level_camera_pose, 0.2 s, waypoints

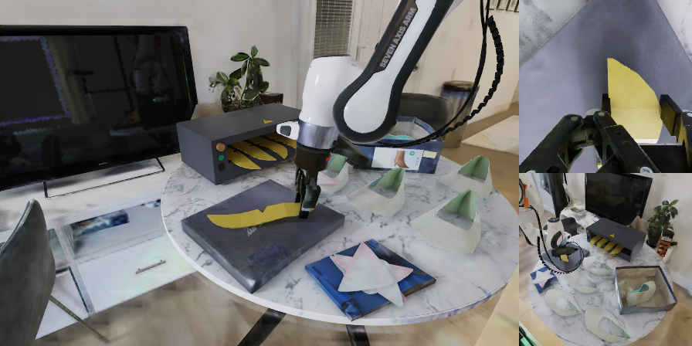R 96 384 568, -12 99 -3, 5 -2 -100, 51. Camera 445, -1 45 89, 100 2 0
R524596392488599497505498400051

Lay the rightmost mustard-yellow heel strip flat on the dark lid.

R524599394486599499507500400011
